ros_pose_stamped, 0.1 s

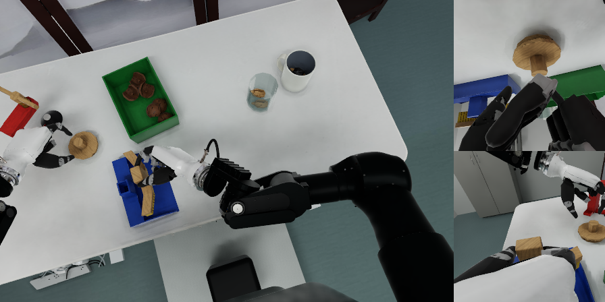R 370 141 141, -13 94 -33, 97 6 -21, 37, tips -18 136 187, -13 184 188, -25 143 149, -46 147 143, -68 151 138. L 508 306 75, 1 -64 -77, 99 -12 11, 50, tips 44 109 189, 43 193 192, 49 130 148, 69 135 140, 89 138 129. Camera 191 -17 810, 26 -7 -96, -26 -96 0
right_pose: {position: {x: 0.3698, y: 0.1414, z: 0.1406}, orientation: {x: -0.600, y: -0.551, z: -0.328, w: 0.478}}
right_gripper: {position: 0.0367}
right_thumb: {thumb_x: -0.0181, thumb_y: 0.1359, thumb_z: 0.1866}
right_index: {index_x: -0.0132, index_y: 0.1843, index_z: 0.1885}
right_middle: {middle_x: -0.0249, middle_y: 0.1425, middle_z: 0.1490}
right_ring: {ring_x: -0.0463, ring_y: 0.1474, ring_z: 0.1433}
right_little: {little_x: -0.0677, little_y: 0.1508, little_z: 0.1382}
left_pose: {position: {x: 0.5077, y: 0.3059, z: 0.0755}, orientation: {x: 0.716, y: 0.610, z: -0.217, w: 0.262}}
left_gripper: {position: 0.0504}
left_thumb: {thumb_x: 0.0436, thumb_y: 0.1090, thumb_z: 0.1894}
left_index: {index_x: 0.0426, index_y: 0.1933, index_z: 0.1920}
left_middle: {middle_x: 0.0493, middle_y: 0.1304, middle_z: 0.1484}
left_ring: {ring_x: 0.0693, ring_y: 0.1346, ring_z: 0.1402}
left_little: {little_x: 0.0893, little_y: 0.1379, little_z: 0.1294}

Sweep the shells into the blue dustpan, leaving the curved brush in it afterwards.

right_pose: {position: {x: 0.3719, y: 0.1407, z: 0.1426}, orientation: {x: -0.600, y: -0.551, z: -0.330, w: 0.477}}
right_gripper: {position: 0.0131}
right_thumb: {thumb_x: -0.0181, thumb_y: 0.1354, thumb_z: 0.1868}
right_index: {index_x: -0.0132, index_y: 0.1842, index_z: 0.1885}
left_pose: {position: {x: 0.5256, y: 0.3137, z: 0.0658}, orientation: {x: 0.729, y: 0.601, z: -0.207, w: 0.255}}
left_gripper: {position: 0.0501}
left_thumb: {thumb_x: 0.0436, thumb_y: 0.1095, thumb_z: 0.1894}
left_index: {index_x: 0.0427, index_y: 0.1927, index_z: 0.1921}
